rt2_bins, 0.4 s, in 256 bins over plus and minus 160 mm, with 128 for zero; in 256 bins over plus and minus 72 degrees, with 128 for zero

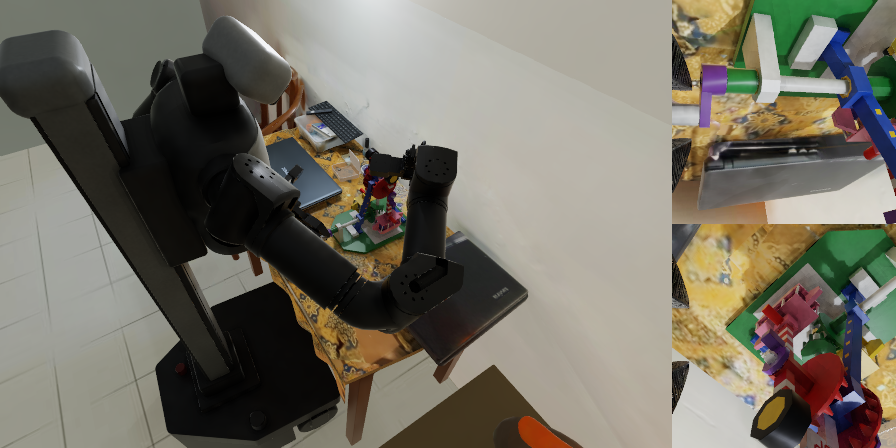R 473 -124 215, 26 37 -89, 56 69 45, 37. L 249 -16 68, 54 -72 -43, 3 -50 86, 32. Camera -62 -707 959, 30 60 -74, 89 -45 0

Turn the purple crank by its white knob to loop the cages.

0 128 128 128 128 128 128 150 110 153 150 128 128 128 163
